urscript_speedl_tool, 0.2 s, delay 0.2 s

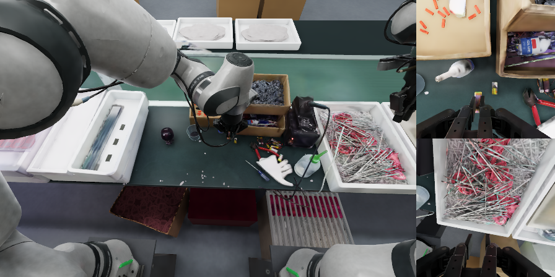R 595 466 356, 9 90 -42, 98 0 22, 25. L 72 637 412, 0 100 1, 100 0 -8, 11. Camera 702, -2 85 52, 100 2 0

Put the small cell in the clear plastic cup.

speedl(in_tool([0.001, 0.001, -0.002, 0.00, 0.00, 0.00]), a=5) # right
rq_move(181) # right
speedl(in_tool([0.030, -0.133, -0.017, 0.01, -0.01, 0.00]), a=5) # left
rq_move(255) # left
